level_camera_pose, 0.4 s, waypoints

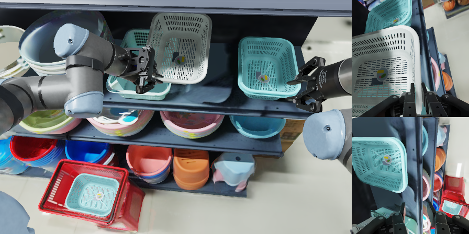R 301 503 387, -27 85 45, -15 43 -89, 42. L -77 552 487, 52 79 33, -14 46 -88, 15. Camera 744, -3 85 52, 100 4 0
R575626347473585545485543411042 L481638372552579533486546412015

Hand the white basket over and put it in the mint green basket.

R594623342473585546485543411042 L449641381552577538488550414000
